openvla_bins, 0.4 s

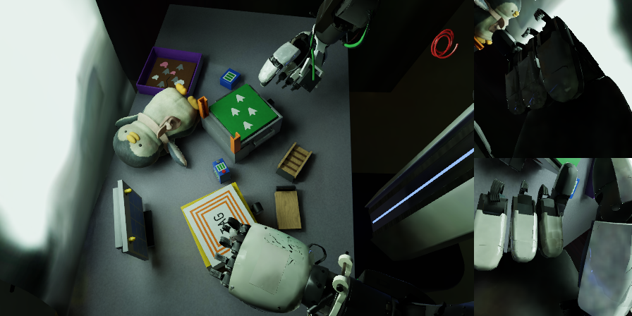R 64 -182 708, -98 12 15, -16 -3 -99, 22, tips 41 96 68, 45 49 72, 24 75 5, 38 73 -10, 51 70 -25. L 25 137 481, -6 -35 93, -93 -32 -19, 35, tips 34 -99 75, 37 -39 78, 22 -73 12, 37 -72 -1, 51 -71 -14. Camera 678, 0 -46 -89

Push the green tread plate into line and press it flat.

112 131 129 169 107 93 43 128 128 128 128 128 128 128 128 128 128 128 128 128 128 128 128 128 128 128 128 128 107 128 128 128 128 128 128 128 128 128 128 128 128 128 128 128
